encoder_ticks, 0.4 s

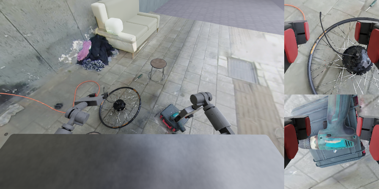R joints 123 -93 76 57 6 -86 -10, 509 -404 209, 6 3 -100, -39 92 0, 106. L joints -82 -91 106 -97 21 43 -27, 714 420 345, 76 1 -65, 2 -100 1, 106. Torso joints 237. Base. Camera 135 -2 1160, 58 0 -81, 0 -100 1
3450,988,2910,2694,2113,1071,1939,106,1116,1011,3250,940,2291,2538,1736,106,237,0,0,2048

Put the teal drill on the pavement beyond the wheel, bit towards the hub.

3450,982,2909,2645,2112,1117,1942,106,1116,1011,3250,940,2291,2538,1736,106,237,0,0,2048
